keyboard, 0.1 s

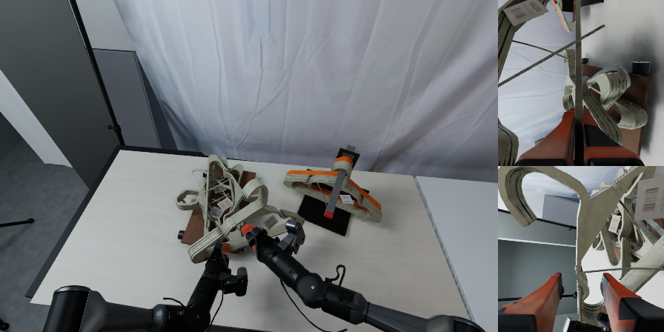R 15 658 330, -60 30 74, 33 94 -11, 44. L -52 761 331, 26 34 90, -8 94 -34, 6. Camera 946, 2 75 66, 100 -2 0

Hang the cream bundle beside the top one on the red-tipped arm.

R> a1 f2 w2 L> r1 x6
